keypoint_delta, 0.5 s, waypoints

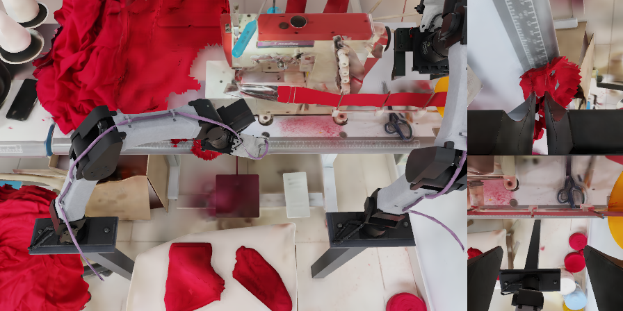R 413 719 554, 1 88 47, 100 -2 1, 87. L -63 972 508, 12 95 28, -24 30 -92, 9. Camera 1018, -1 90 43, 100 1 0

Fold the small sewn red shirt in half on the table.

R500500500500500500500500500 L498499499502497510497502494
